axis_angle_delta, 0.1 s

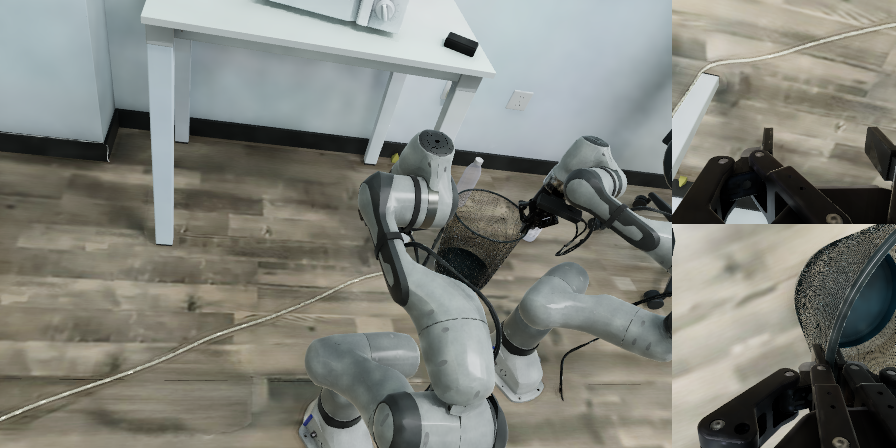R 233 -401 317, 1 10 -100, 67 74 8, 6. L 265 151 464, 30 -12 -95, 15 99 -8, 70. Camera -394 794 1301, 56 -44 -70, -42 -88 22

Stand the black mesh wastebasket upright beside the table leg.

right position: 0.6 -2.9 -0.6; rotation: -0.08 -0.09 -0.99 4.4; gripper: 0.0
left gripper: 6.9
